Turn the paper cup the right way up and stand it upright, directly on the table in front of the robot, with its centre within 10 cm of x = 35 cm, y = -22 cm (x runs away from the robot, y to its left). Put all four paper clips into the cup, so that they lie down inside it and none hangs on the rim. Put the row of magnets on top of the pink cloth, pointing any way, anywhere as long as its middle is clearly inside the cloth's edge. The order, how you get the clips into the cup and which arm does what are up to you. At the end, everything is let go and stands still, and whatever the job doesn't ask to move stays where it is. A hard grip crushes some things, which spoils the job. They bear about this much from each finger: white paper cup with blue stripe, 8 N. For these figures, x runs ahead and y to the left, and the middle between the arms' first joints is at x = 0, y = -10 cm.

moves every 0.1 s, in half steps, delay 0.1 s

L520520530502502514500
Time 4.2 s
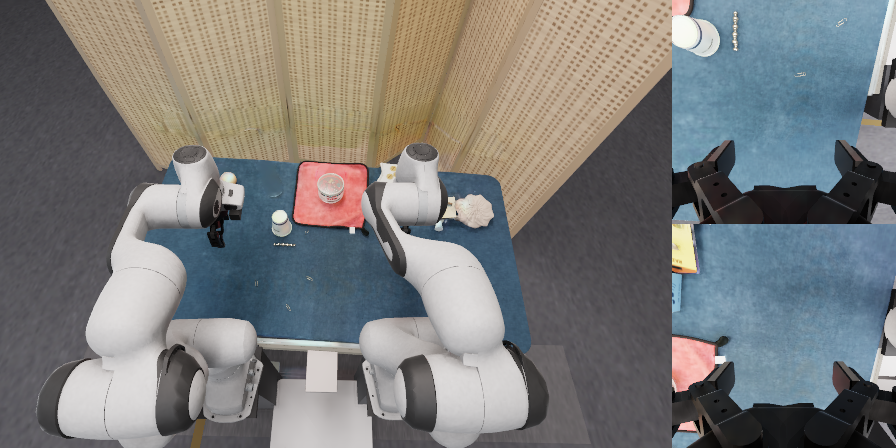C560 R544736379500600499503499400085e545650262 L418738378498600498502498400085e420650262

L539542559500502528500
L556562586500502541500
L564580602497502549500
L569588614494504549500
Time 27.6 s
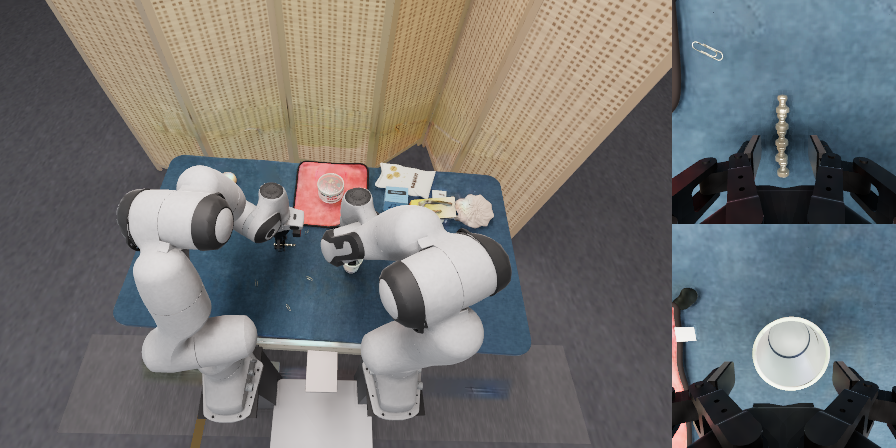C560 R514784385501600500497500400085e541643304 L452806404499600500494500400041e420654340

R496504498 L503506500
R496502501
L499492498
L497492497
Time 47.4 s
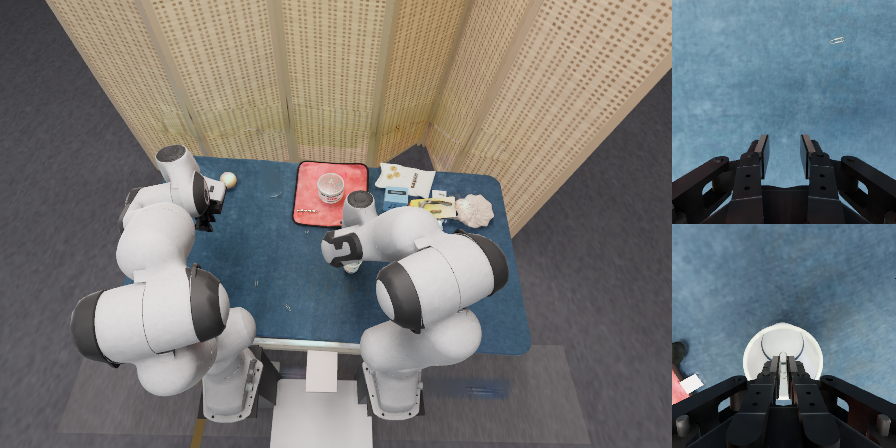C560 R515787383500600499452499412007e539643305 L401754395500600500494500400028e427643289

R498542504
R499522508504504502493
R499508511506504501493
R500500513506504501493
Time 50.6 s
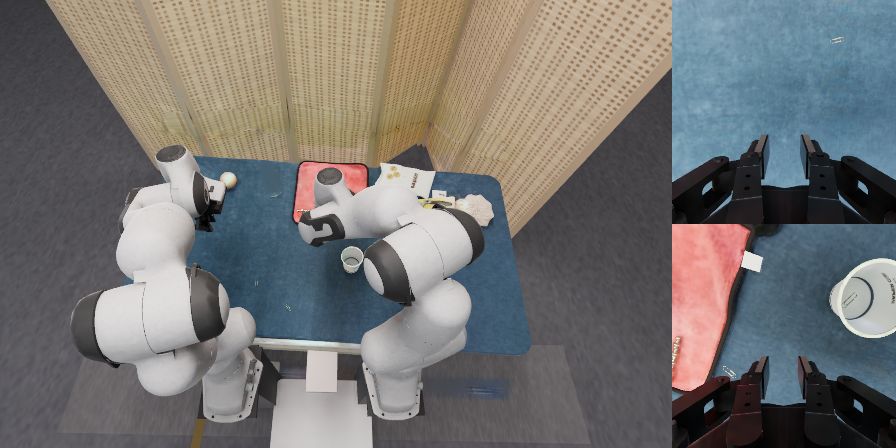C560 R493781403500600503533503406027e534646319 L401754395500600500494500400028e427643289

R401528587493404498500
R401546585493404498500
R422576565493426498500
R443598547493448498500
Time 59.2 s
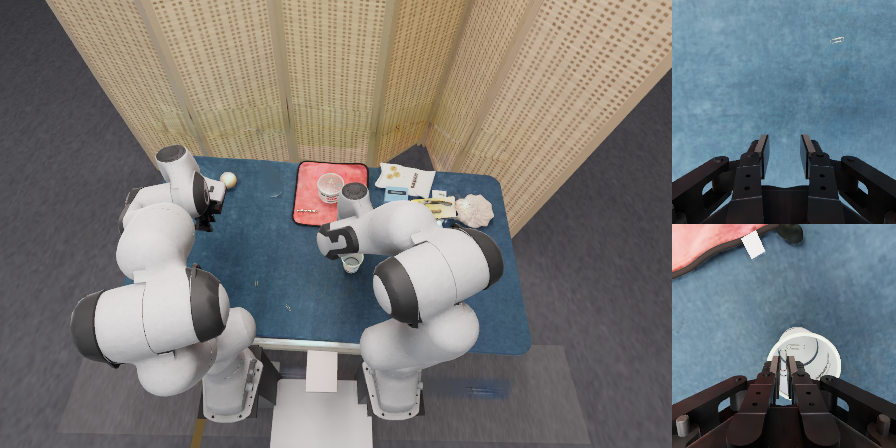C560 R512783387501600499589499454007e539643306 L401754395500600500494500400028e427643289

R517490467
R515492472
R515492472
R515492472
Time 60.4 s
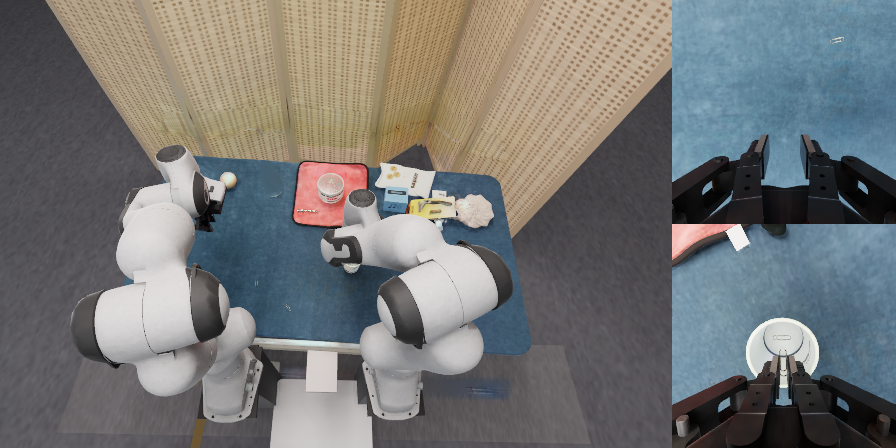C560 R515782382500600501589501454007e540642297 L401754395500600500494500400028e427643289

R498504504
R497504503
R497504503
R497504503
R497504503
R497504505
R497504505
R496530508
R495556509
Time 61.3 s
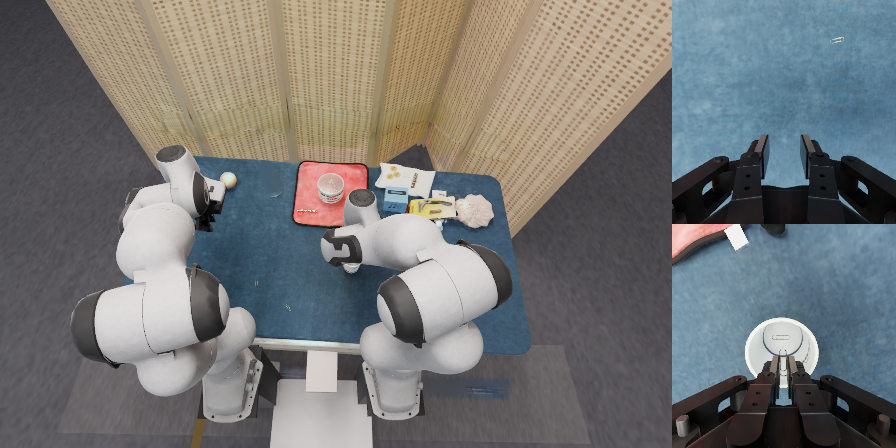C560 R515782382500600500589500454007e539642299 L401754395500600500494500400028e427643289

R496568508
R498572510
R499556508
R501538510
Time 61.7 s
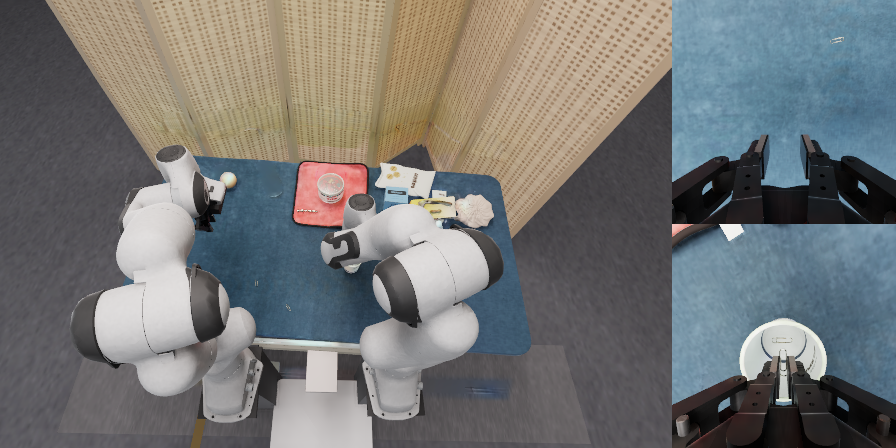C560 R515790382499600498588500453007e538643307 L401754395500600500494500400028e427643289

R502520512
R502510512505498496493
R501502510506498495493
R502500509507498496493
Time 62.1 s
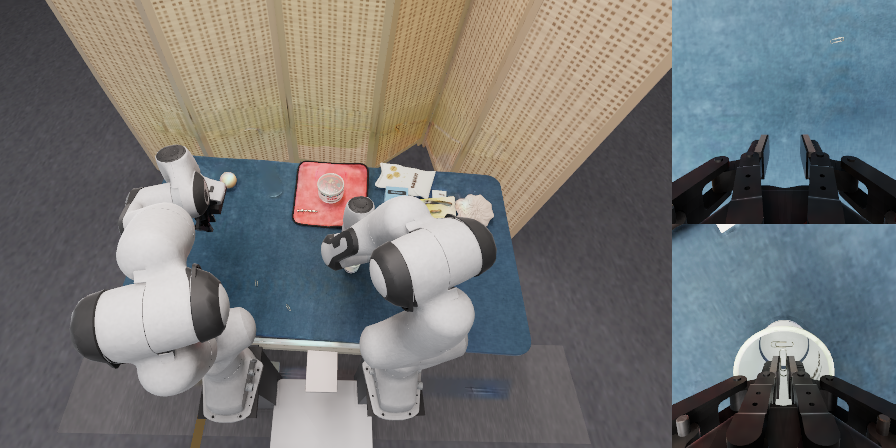C560 R514794382499600497588500453007e538644313 L401754395500600500494500400028e427643289

R501498507506500498493
R504500507506500498493
R504500507506500498493
R502500506506500498493
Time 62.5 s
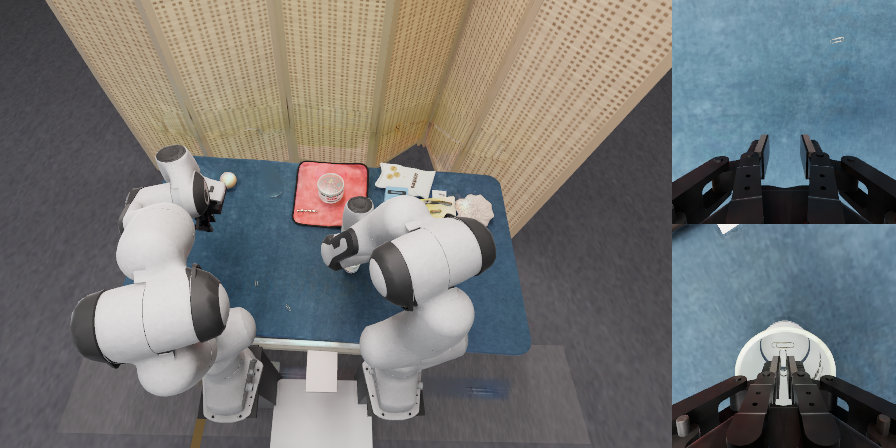C560 R514794383499600497588500453007e538644313 L401754395500600500494500400028e427643289

R501500504
hold
hold
R505502496
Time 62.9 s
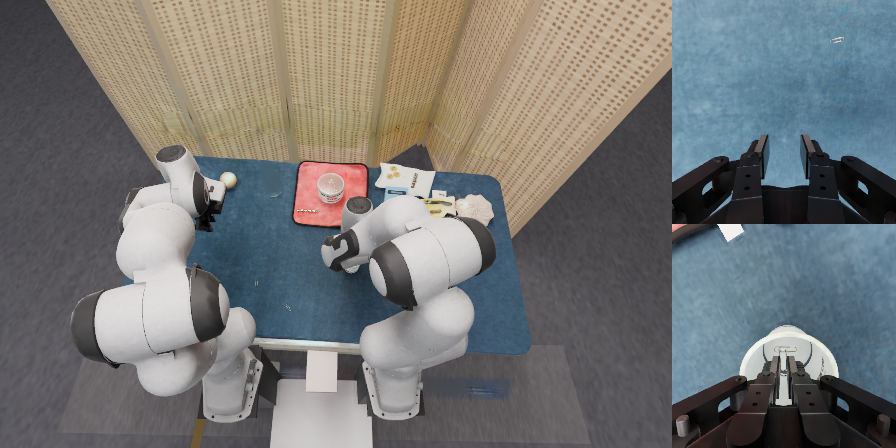C560 R514794384500600499588500453007e538644314 L401754395500600500494500400028e427643289

R505502496
R503500495
R502500496
hold
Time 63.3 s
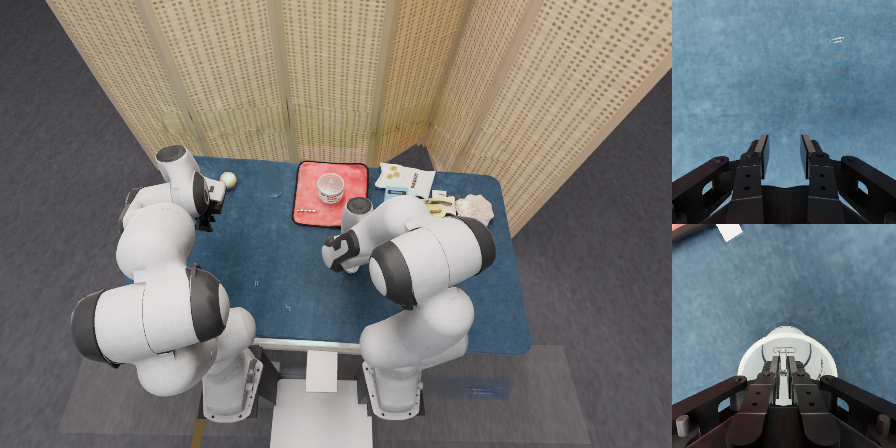C560 R515794384500600499588500453007e538644314 L401754395500600500494500400028e427643289

hold
hold
hold
R500492500500498500514
R500486500
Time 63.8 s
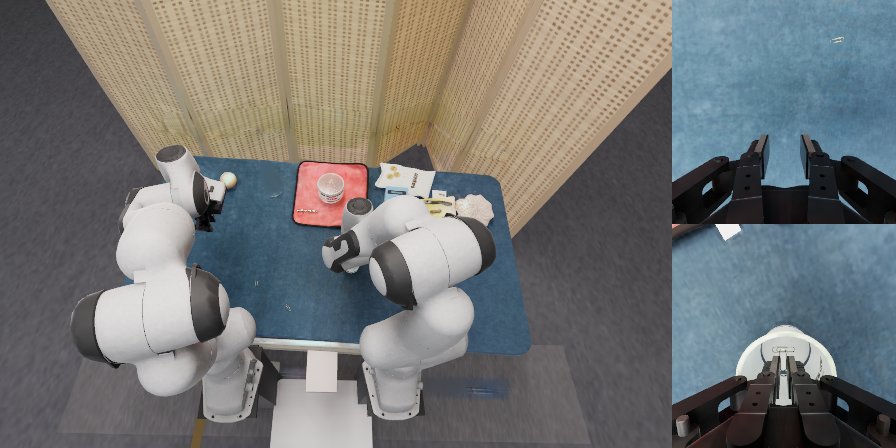C560 R515795383500600499588500453007e538644314 L401754395500600500494500400028e427643289

R500466500
R500446500500500500494
R500418500500500500491
R499394498500500500491
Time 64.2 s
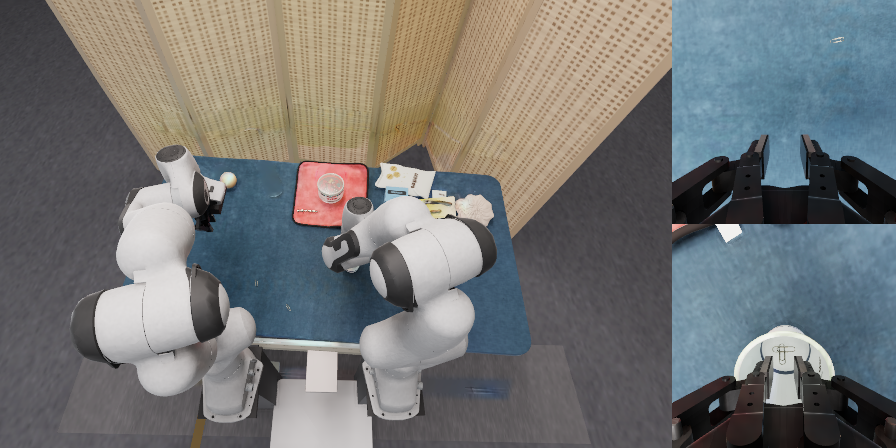C560 R515793384500600500588500453015e538644311 L401754395500600500494500400028e427643289

R460408474501478502516
R421430446500458503516
R384458420498440504515
R369480398495434504500
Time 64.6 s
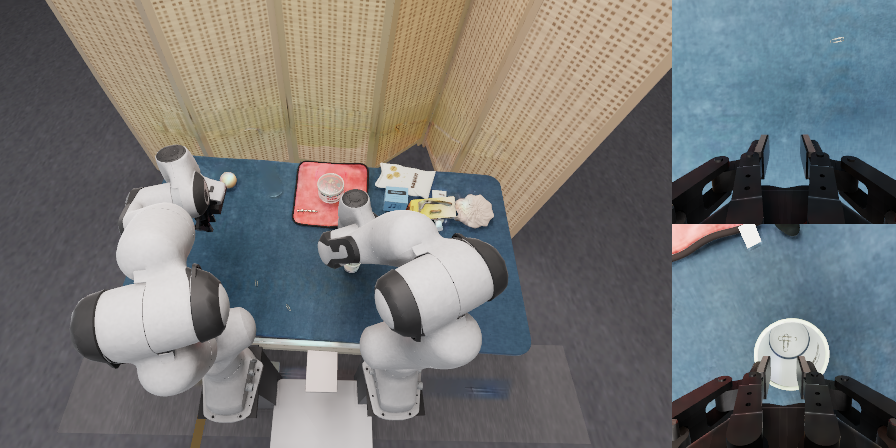C560 R511782382502600501593499463026e539642300 L401754395500600500494500400028e427643289

R369490393495430504500
R375490393495430504500
R378488401495430504500
R380486402495430504500
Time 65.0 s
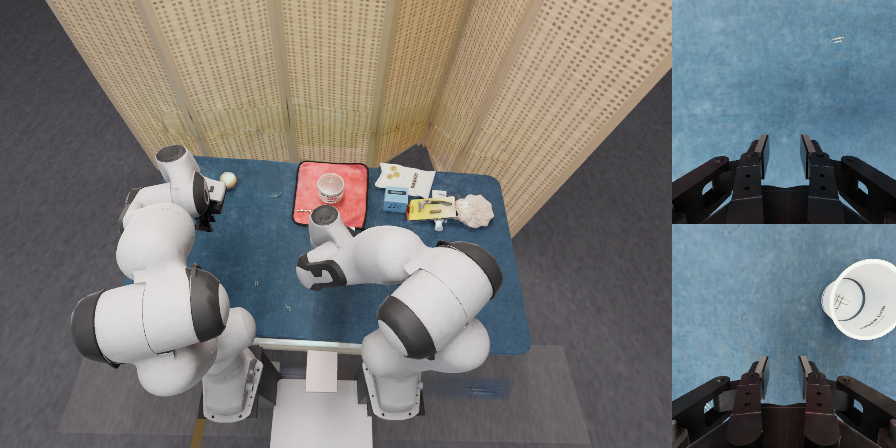C560 R491783368502600501600498498027e537642295 L401754395500600500494500400028e427643289

R379486405495430504500
R374486407495430504500
R374508415494434505500
R375532419493436504500
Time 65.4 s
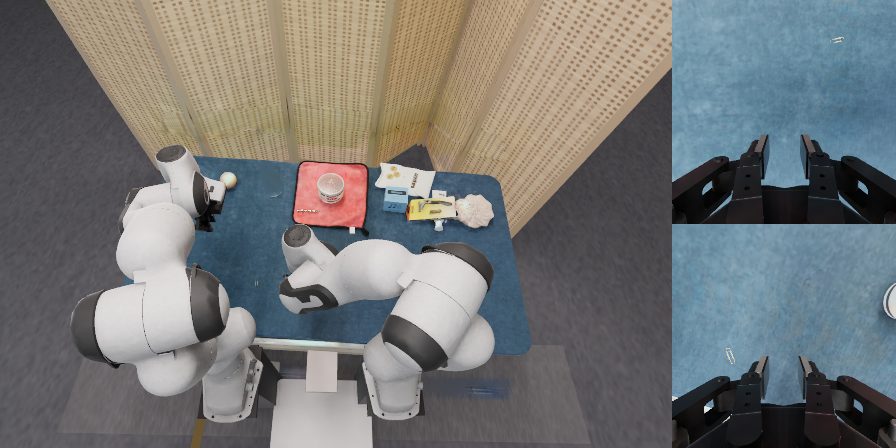C560 R475782355502600503594497533027e536643294 L401754395500600500494500400028e427643289

R403568440491452505500
R428596461490468503500
R455594480488482502500
R468580490489490499500
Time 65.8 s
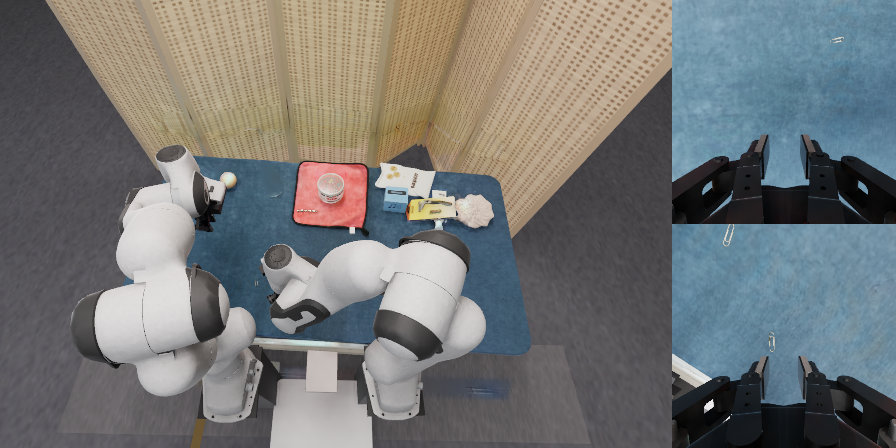C560 R463789346500600504584498554027e531643300 L401754395500600500494500400028e427643289

R474550500492496499500
R479524509
R483506514
R487498516
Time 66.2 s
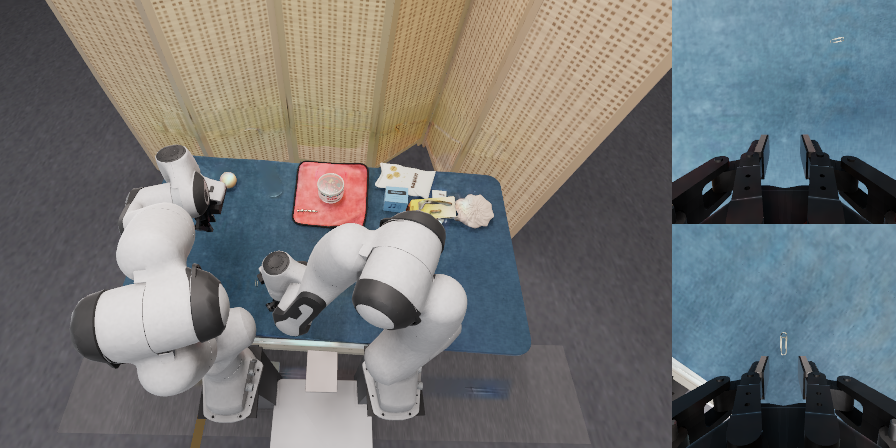C560 R461798343500600500582500557027e524646311 L401754395500600500494500400028e427643289

R490496513
R492498512
R493498511
R497500505
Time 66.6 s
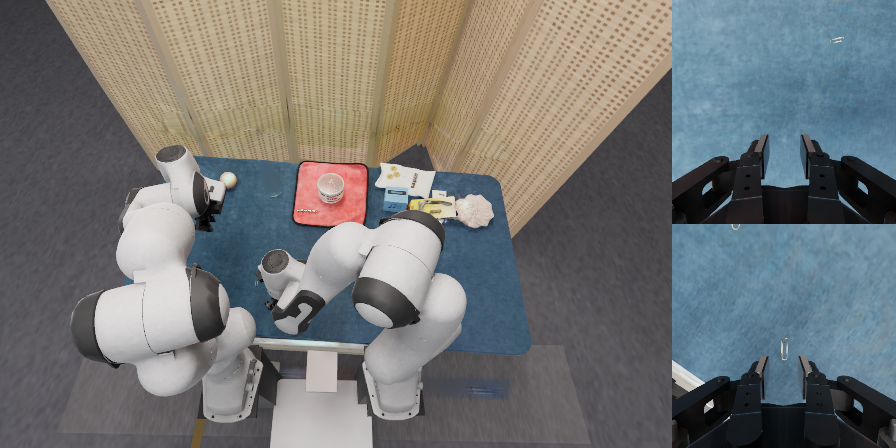C560 R460797345499600501582500557027e524646311 L401754395500600500494500400028e427643289

hold
R500504497
R499504496
R499502496
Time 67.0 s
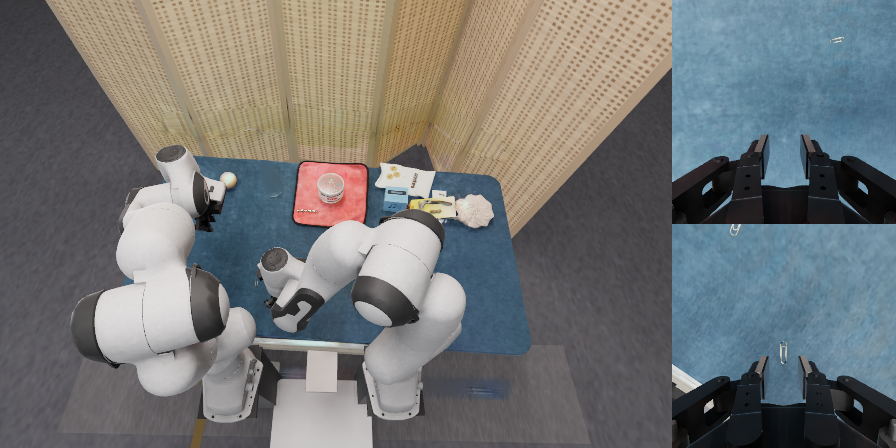C560 R459797346500600500582500557027e524646312 L401754395500600500494500400028e427643289

hold
hold
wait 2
R500516497
R502530499500502500500
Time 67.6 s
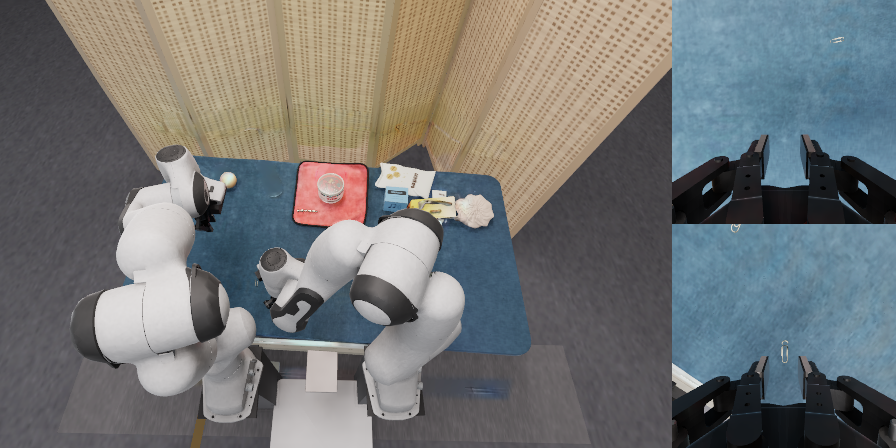C560 R459797345500600500582500557027e523647313 L401754395500600500494500400028e427643289

R500540497
R496544498
R492542496498504504500
R490532498498504504500
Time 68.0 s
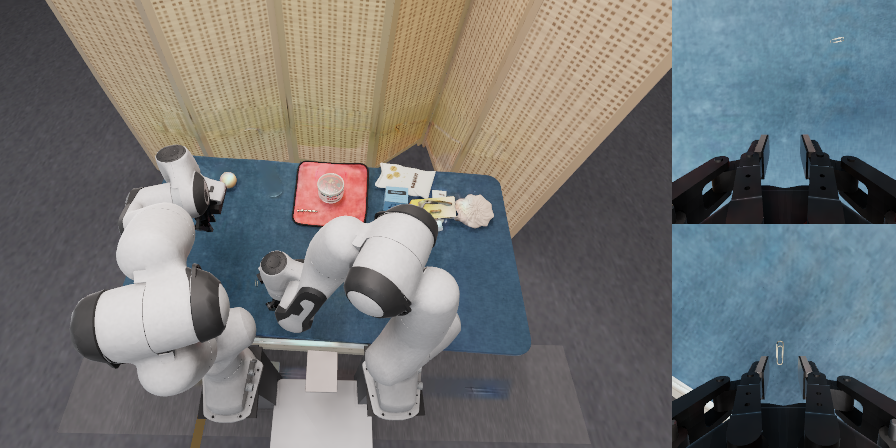C560 R461802345502600500582498557027e521648316 L401754395500600500494500400028e427643289

R489524499
R489518499
R489514499
R489512499
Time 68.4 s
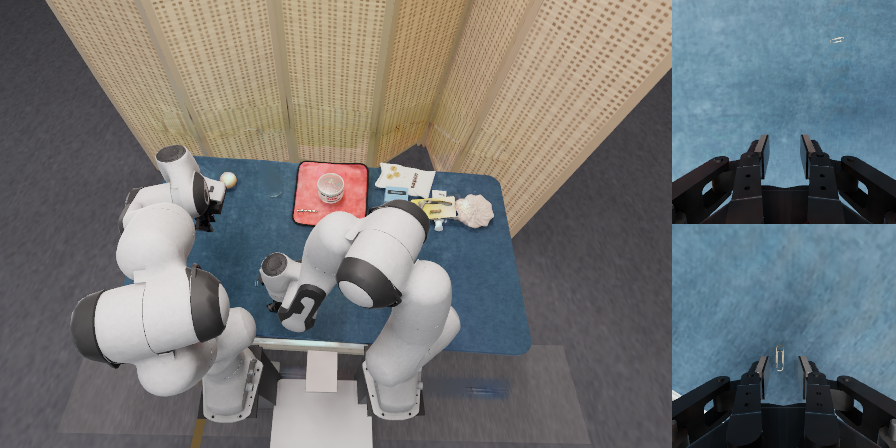C560 R461806345503600499583498556027e518650320 L401754395500600500494500400028e427643289

R489510499
R489508499
R489506499499502506500
R490506498499502506500
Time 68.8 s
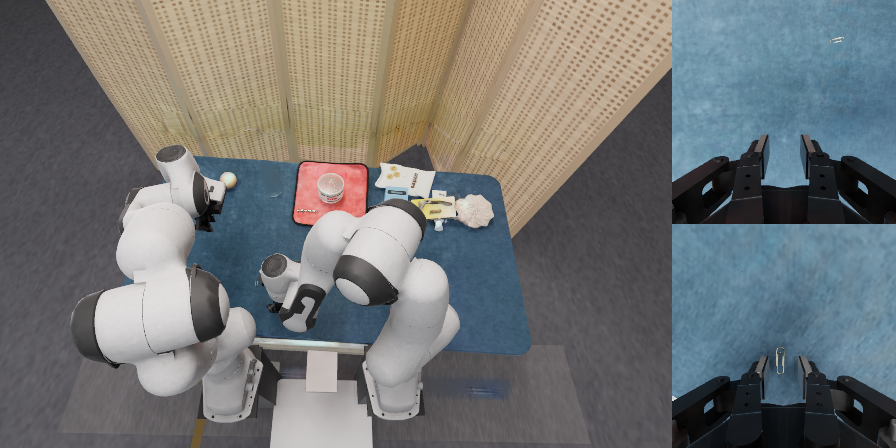C560 R461807345503600499583498556027e517651321 L401754395500600500494500400028e427643289

R492506499499502506500
R492506499
R492506499
R490504501
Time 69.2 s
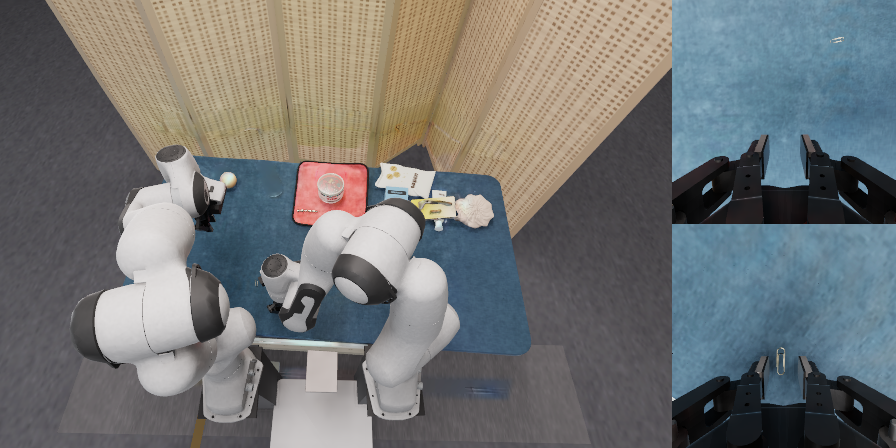C560 R461808345503600499583498556027e517651322 L401754395500600500494500400028e427643289

R490504501
R489504499
R489504499
R492504499
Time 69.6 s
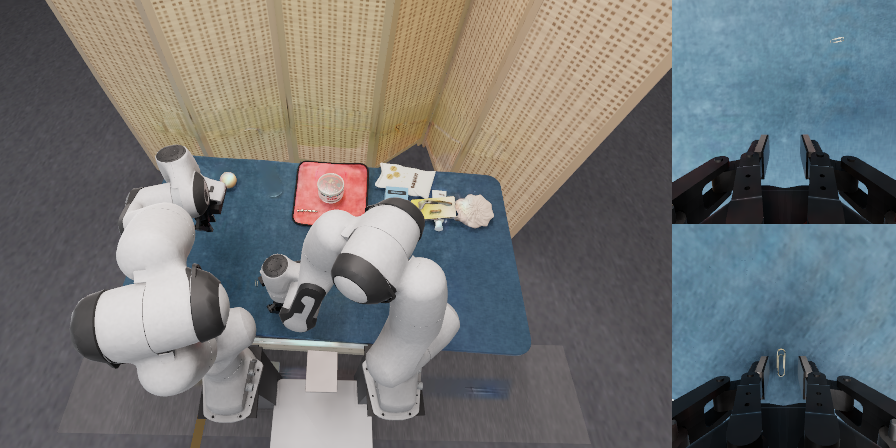C560 R460808345502600499583499556027e517651322 L401754395500600500494500400028e427643289

R496504498
R497504500
hold
hold
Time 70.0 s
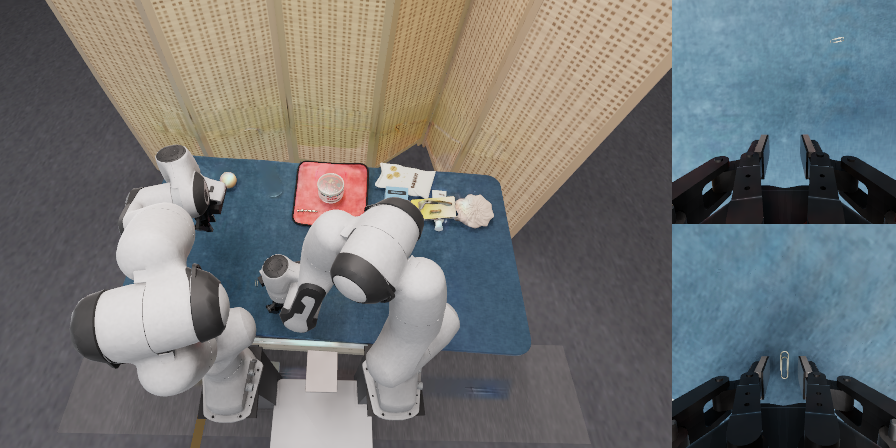C560 R460808345501600499583500556027e516652323 L401754395500600500494500400028e427643289

hold
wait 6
R499502498501500502473
R499502498501500502473
R500504500501500502475
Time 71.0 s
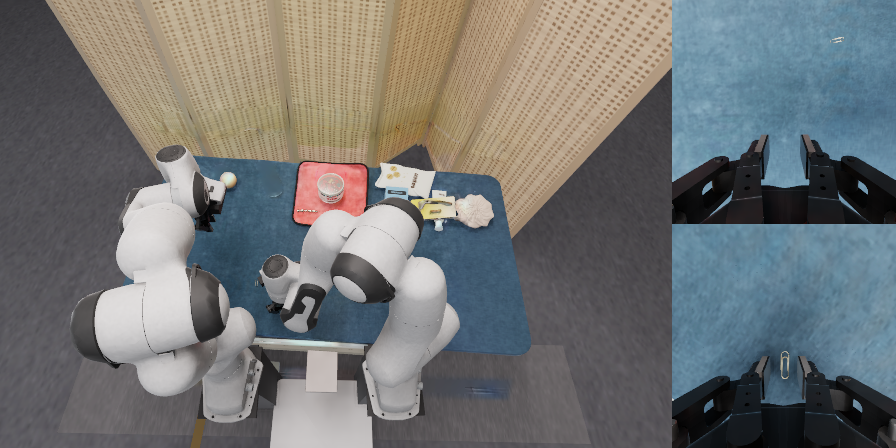C560 R459808345500600500583500556018e516652323 L401754395500600500494500400028e427643289

R506498498500500500490
R506498498499500498493
R507498496499500498493
R507498496499500498493
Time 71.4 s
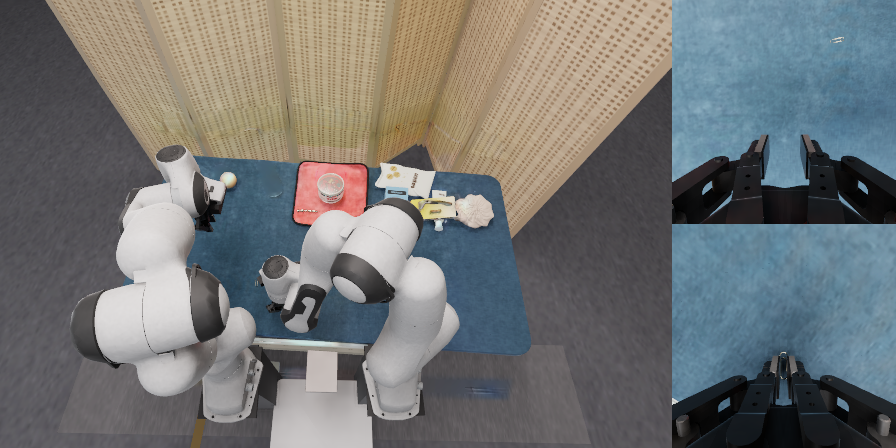C560 R459808345499600500583500556007e517651322 L401754395500600500494500400028e427643289

R507498496
R507498496
R507498496
R507498496
R507454496
R507410496
R518368506
R531336521506496498493
R567344546512496498493
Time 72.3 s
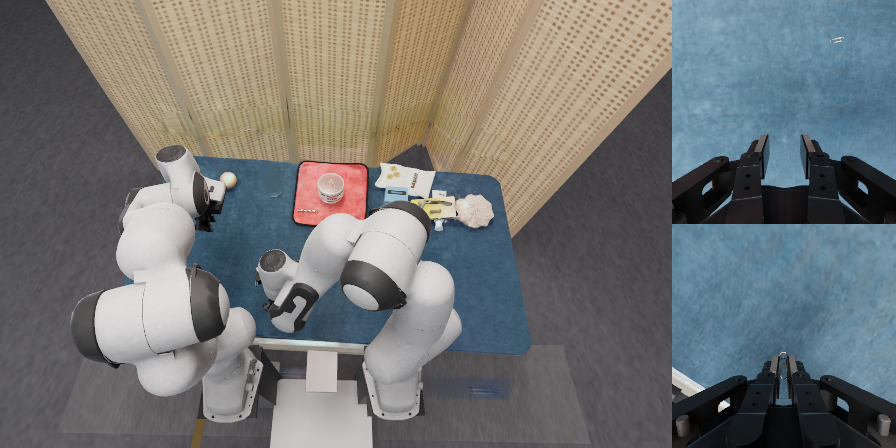C560 R457800343499600495584504554007e521648316 L401754395500600500494500400028e427643289

R600364560512496498493
R630412572510498499493
R648450577507500499493
R650478578
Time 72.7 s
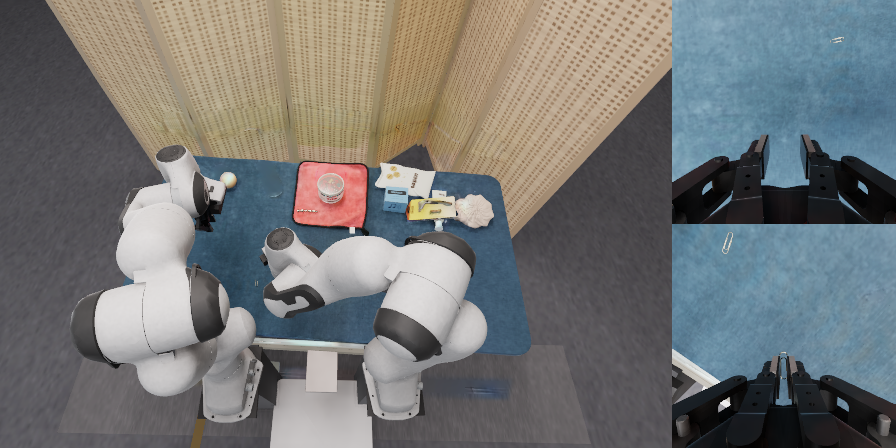C560 R467782353500600499583501556007e533643297 L401754395500600500494500400028e427643289

R645492574
R639492574
R635490575
R634486576
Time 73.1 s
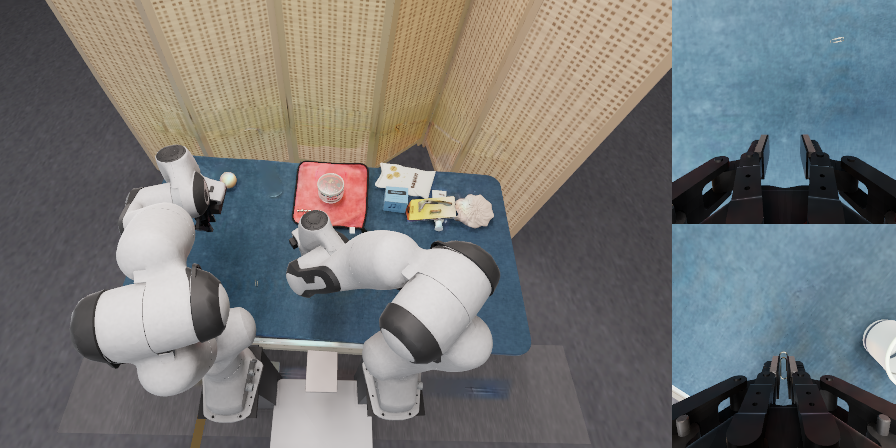C560 R487782365500600498584502555007e538642295 L401754395500600500494500400028e427643289

R635486578504496499493
R623490570506496498493
R612494563504496499493
R581496547504496499493
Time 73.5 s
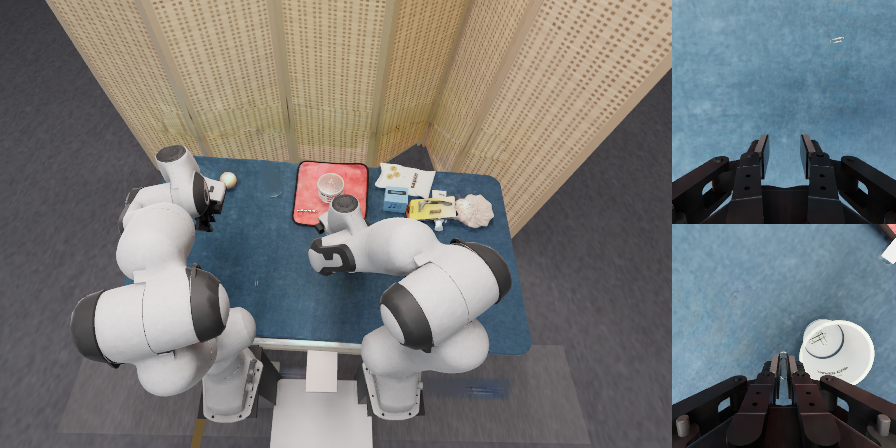C560 R506782377499600498584502554007e540642297 L401754395500600500494500400028e427643289

R556498536504494499493
R528500524503494497493
R511500517503494497493
R505500512502494499493
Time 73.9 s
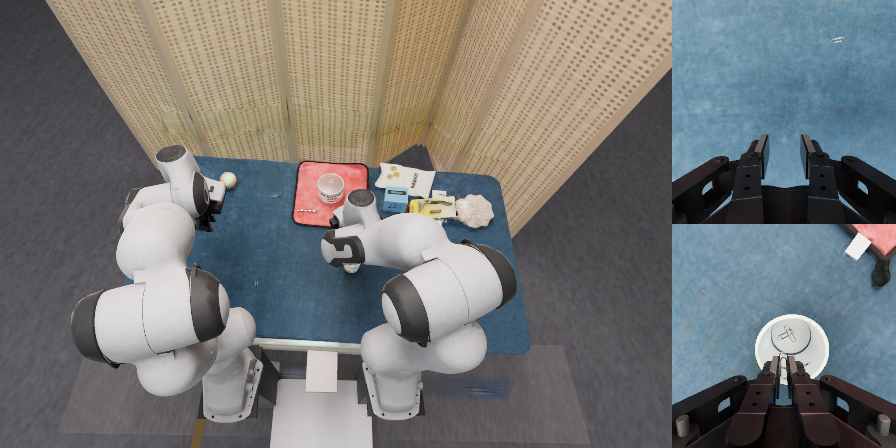C560 R514782381499600499584501554007e541642298 L401754395500600500494500400028e427643289

R503498513
R503498513
R503498513
R505498512
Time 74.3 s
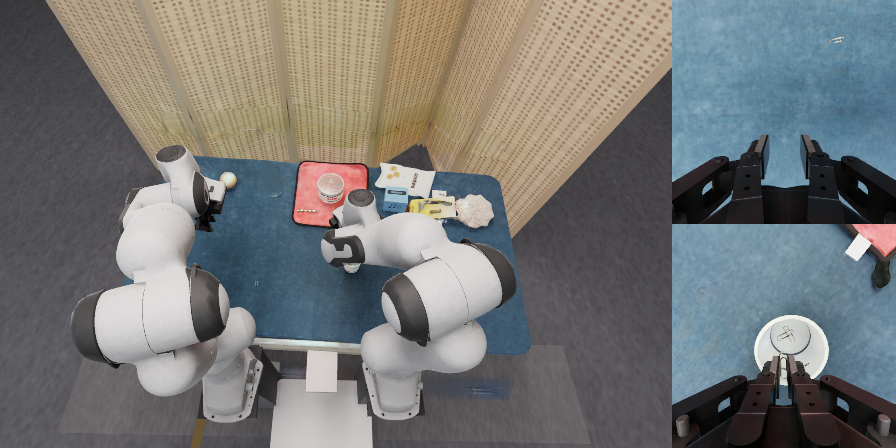C560 R514782381500600499584501555007e541642298 L401754395500600500494500400028e427643289

R504500507
R504500505
hold
hold
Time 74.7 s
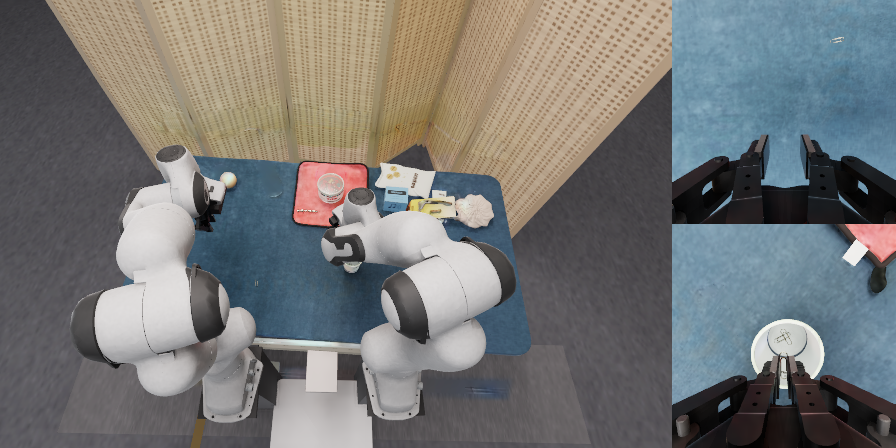C560 R515782383500600499583501556007e541642299 L401754395500600500494500400028e427643289

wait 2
R504526502
R507552505
R505566503
R505572496
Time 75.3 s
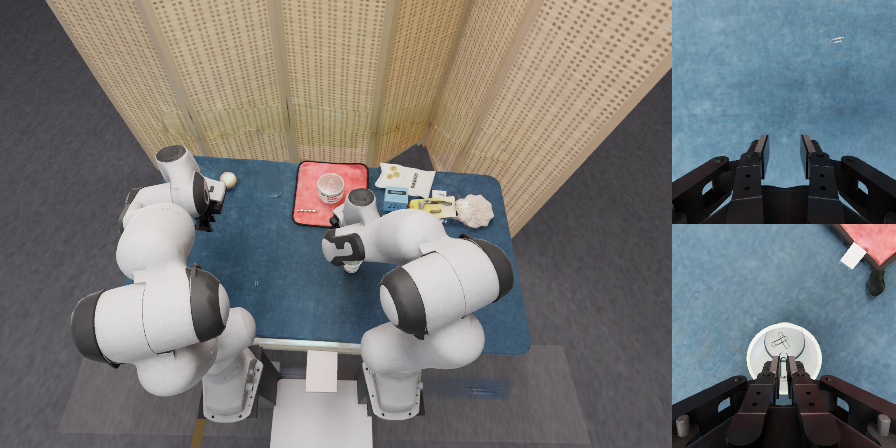C560 R515784384500600501583500556007e541642302 L401754395500600500494500400028e427643289

R502558493
R502540493
R500522497
R500508500
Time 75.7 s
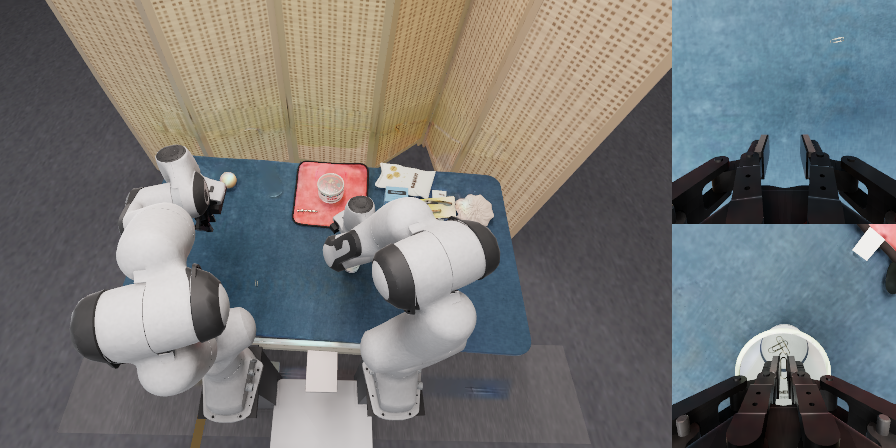C560 R515793383500600499582501557007e539644312 L401754395500600500494500400028e427643289

hold
hold
hold
hold
R500494500502502499514
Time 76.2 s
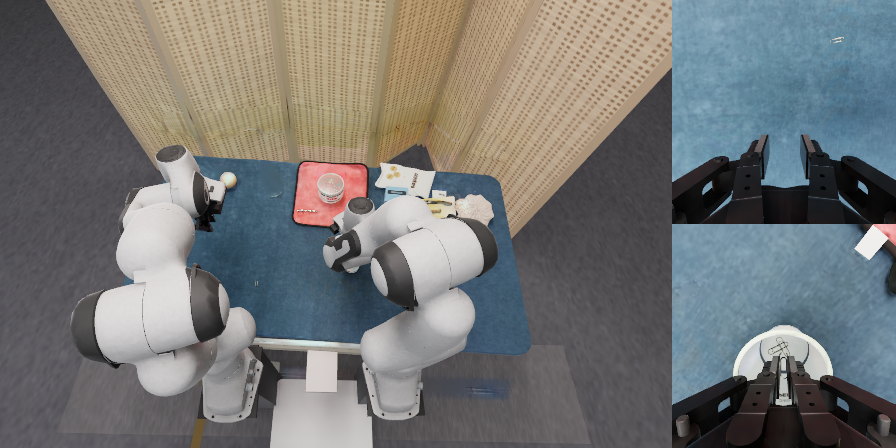C560 R515794383500600499582501557007e538644313 L401754395500600500494500400028e427643289

R500490500
R500468500
R500446497500504500494
R501418494500504500490
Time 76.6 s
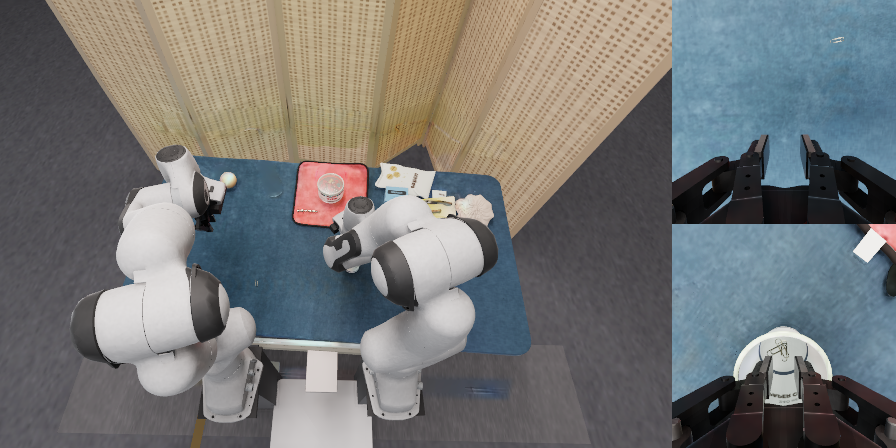C560 R515793384500600500582500557020e538644312 L401754395500600500494500400028e427643289

R501396492500504500491
R458410480501510502516
R413434468501516502517
R374464454501520502516
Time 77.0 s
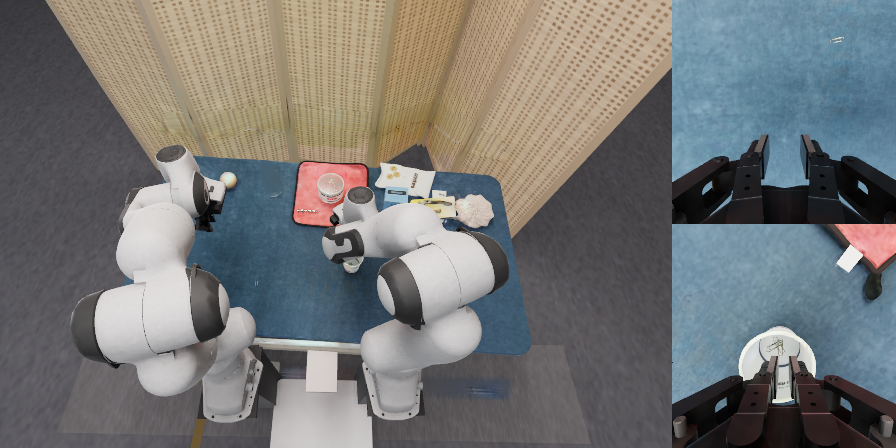C560 R514783386501600500583499556017e540643304 L401754395500600500494500400028e427643289

R346486446497522503500
R340494446495524504500
R343498451493526504500
R345502457493526504500
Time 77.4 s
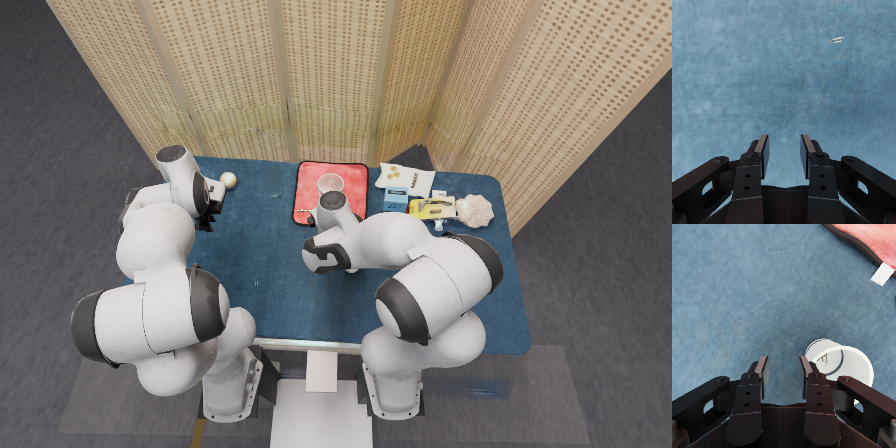C560 R495780381501600504588497548027e537643301 L401754395500600500494500400028e427643289

R345506460491526502500
R345508460491526502500
R347510460491524502500
R349510462492524499500
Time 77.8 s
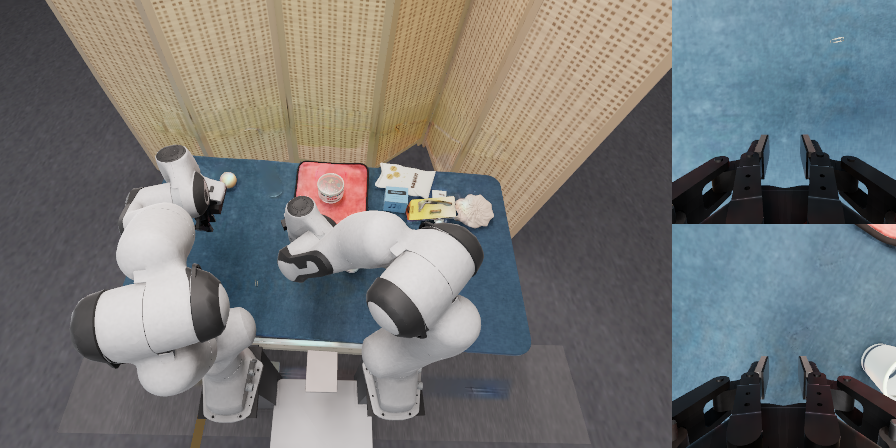C560 R473780376500600503593499537027e533644306 L401754395500600500494500400028e427643289

R352510462493524498500
R352510462493524498500
R350510463493524498500
R358532464493522498500
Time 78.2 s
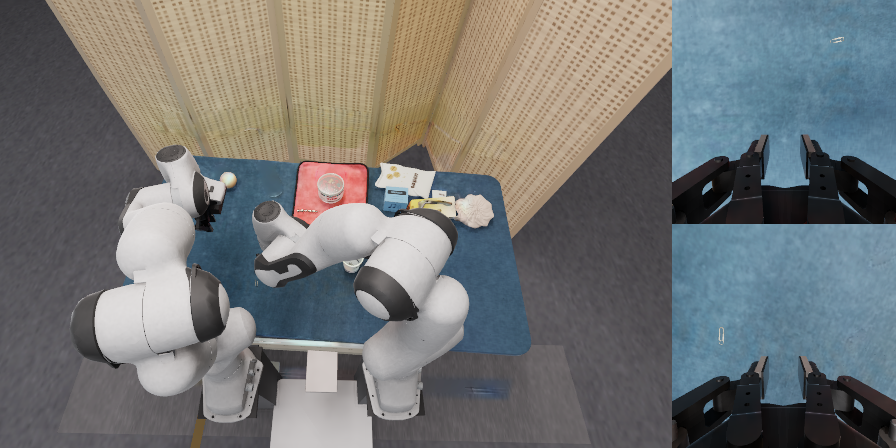C560 R452780372499600503597500526027e526646314 L401754395500600500494500400028e427643289

R365552466493520498500
R402580473493516495500
R432600478493510495500
R460590486495508497500
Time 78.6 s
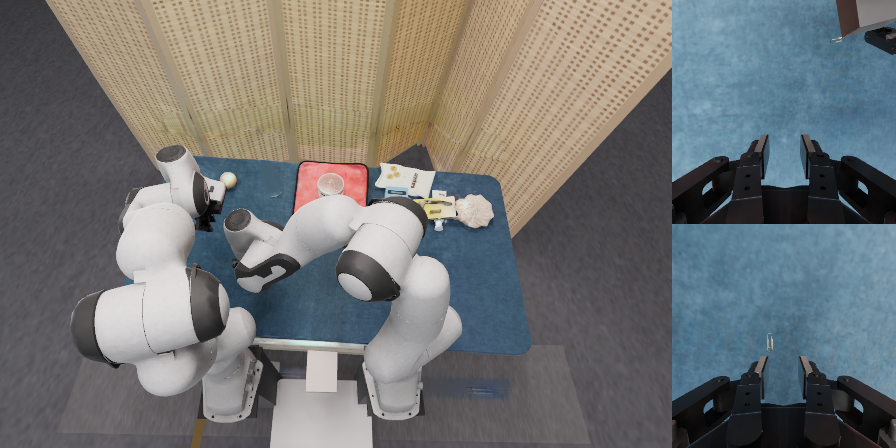C560 R435787368499600502598500517027e518652324 L401754395500600500494500400028e427643289

R474570493497506500500
R482538494
R485510494
R486494493
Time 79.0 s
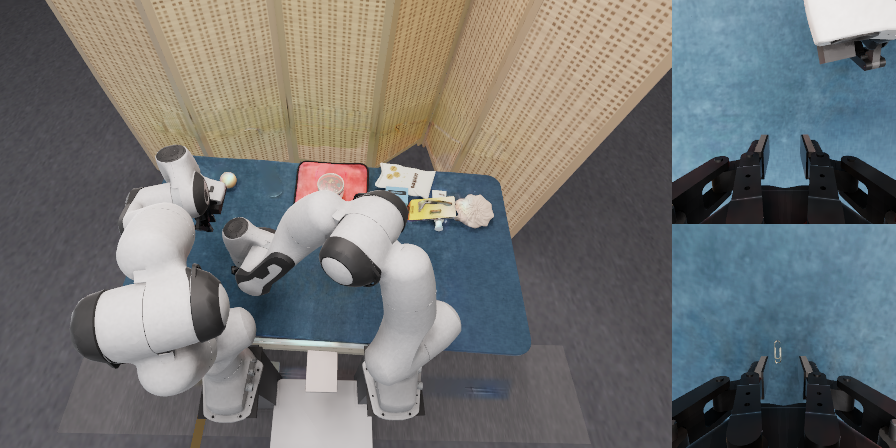C560 R432799368500600499599500515027e511658332 L401754395500600500494500400028e427643289

R488488492
R490488491
R494490489
R499492493
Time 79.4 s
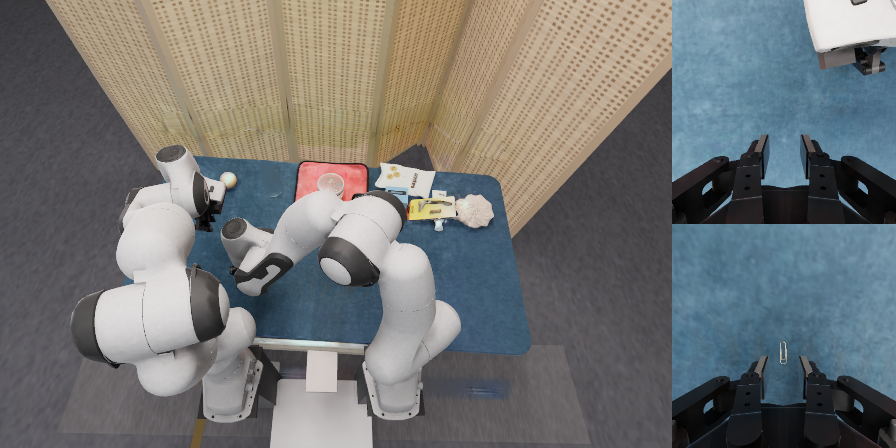C560 R430798368499600499599501515027e511659333 L401754395500600500494500400028e427643289

R504494499
R507494502
R508494504
R508494501
